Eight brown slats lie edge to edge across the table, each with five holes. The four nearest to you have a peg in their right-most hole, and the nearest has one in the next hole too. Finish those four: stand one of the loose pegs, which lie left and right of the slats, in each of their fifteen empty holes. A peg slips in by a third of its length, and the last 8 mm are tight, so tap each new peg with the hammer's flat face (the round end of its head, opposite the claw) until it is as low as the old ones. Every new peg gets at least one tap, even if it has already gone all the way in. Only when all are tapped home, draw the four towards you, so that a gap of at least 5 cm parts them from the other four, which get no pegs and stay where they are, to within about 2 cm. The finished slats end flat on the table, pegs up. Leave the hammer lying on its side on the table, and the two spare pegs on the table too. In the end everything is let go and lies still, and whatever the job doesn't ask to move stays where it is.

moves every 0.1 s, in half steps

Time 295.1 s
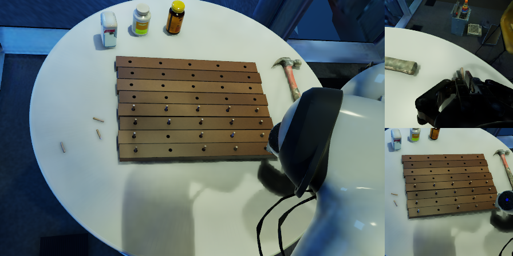C559 R640712356567570523533500406010e567574288

R500502497498500501484
R501502494500500500495
R502502493
R502502493
R501480494
R502458493
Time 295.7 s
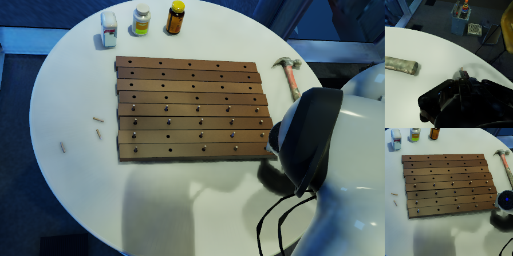C559 R640712356567571523533500406004e567573287

R495430494498502507496
R489400496497502512496
R463386499493502523496
R441384496492502532496
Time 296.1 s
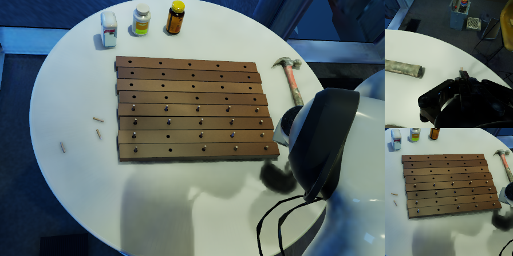C559 R639705357561577519531500405004e567569283

R416406490490502536496
R398428487489502537496
R401450481489500531496
R401462478488502530496
